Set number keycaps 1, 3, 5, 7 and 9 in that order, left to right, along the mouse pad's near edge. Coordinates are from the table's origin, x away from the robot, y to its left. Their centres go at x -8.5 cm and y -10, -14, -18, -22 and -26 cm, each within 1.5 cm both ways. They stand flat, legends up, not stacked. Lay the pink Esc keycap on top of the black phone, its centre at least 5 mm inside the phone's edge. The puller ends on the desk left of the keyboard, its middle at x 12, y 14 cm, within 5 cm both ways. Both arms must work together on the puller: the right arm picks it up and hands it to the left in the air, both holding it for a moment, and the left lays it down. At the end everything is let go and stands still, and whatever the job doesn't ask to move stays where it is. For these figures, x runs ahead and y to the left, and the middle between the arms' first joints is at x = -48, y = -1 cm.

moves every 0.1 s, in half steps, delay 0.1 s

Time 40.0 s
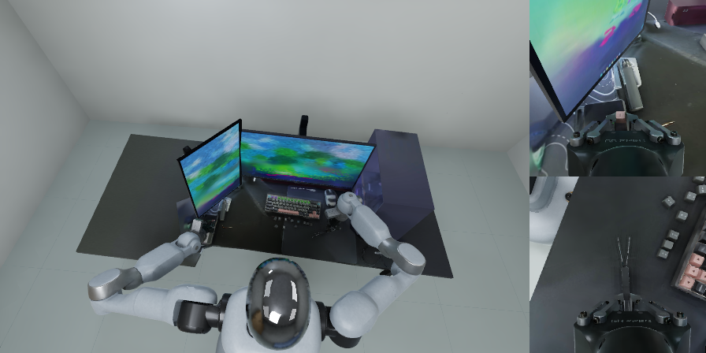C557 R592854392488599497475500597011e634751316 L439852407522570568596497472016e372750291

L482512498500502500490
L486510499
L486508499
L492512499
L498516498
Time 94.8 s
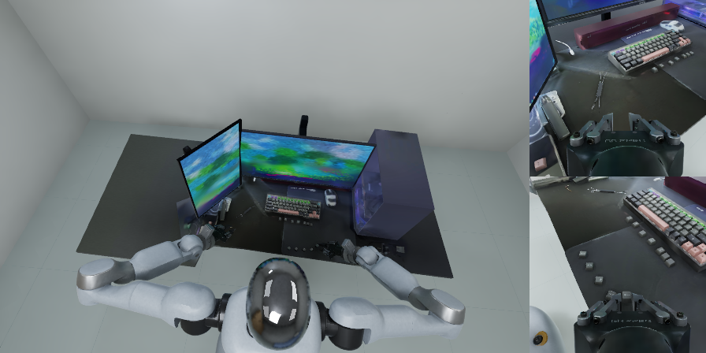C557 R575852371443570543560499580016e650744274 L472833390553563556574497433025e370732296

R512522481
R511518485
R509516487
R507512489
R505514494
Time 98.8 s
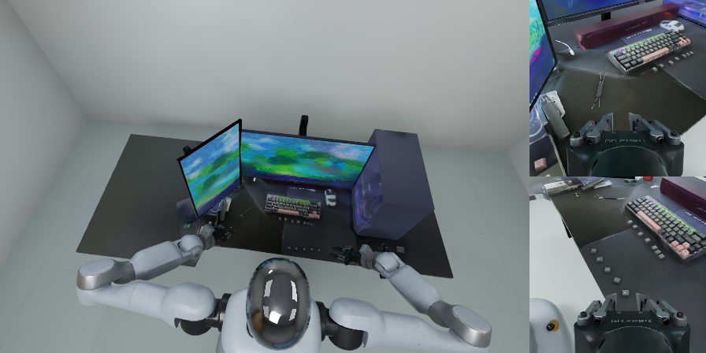C557 R588836360444571543560499580030e652727259 L472833390553563556574497433025e370732296

hold
hold
hold
hold
hold
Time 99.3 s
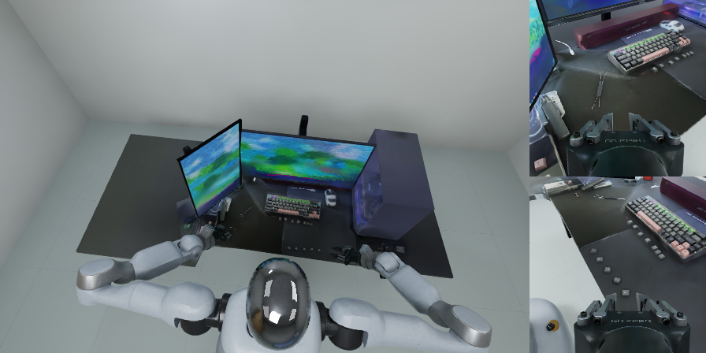C557 R588836360444571543560499580030e652727259 L472833390553563556574497433025e370732296

hold
hold
hold
hold
hold
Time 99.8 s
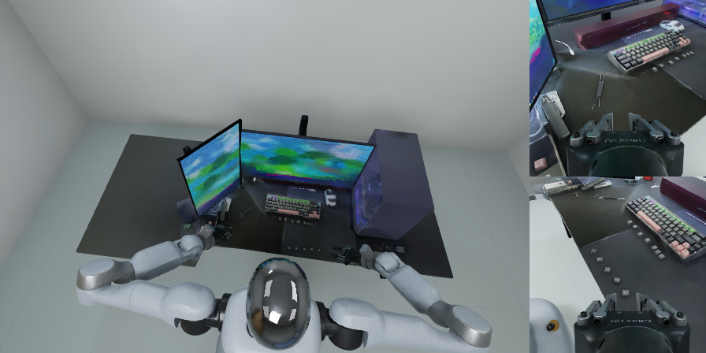C557 R588836360444571543560499580030e652727259 L472833390553563556574497433025e370732296

done
